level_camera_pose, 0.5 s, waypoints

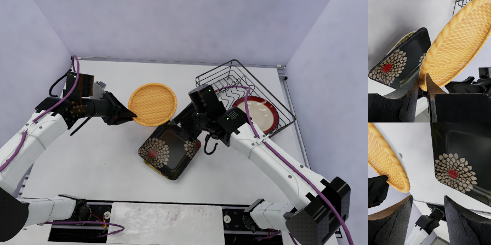R -15 595 296, -47 77 42, 57 63 -52, 44. L -174 607 346, 57 70 42, 57 -71 42, 10. Camera 789, 2 88 47, 100 -2 0
R496649324453577542557563448044 L457652337557570542557429542010

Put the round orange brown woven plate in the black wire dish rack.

R498640326451575545555567449044 L457652337557570542557429542000
